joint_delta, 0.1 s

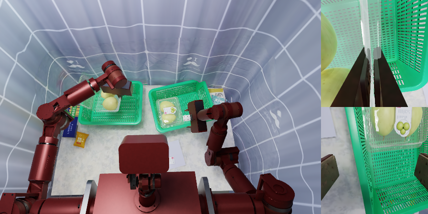R joints 159 -100 -88 -104 5 136 -89, 386 -190 180, 22 23 -95, 96 10 25, 74. L joints -21 93 -2 -54 -88 90 -48, 518 155 171, 0 0 -100, -15 -99 0, 2. Camera 70 -26 1187, 35 -2 -94, -2 -100 2

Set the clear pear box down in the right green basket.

R506495463506560497390500 L500500500500500500500498
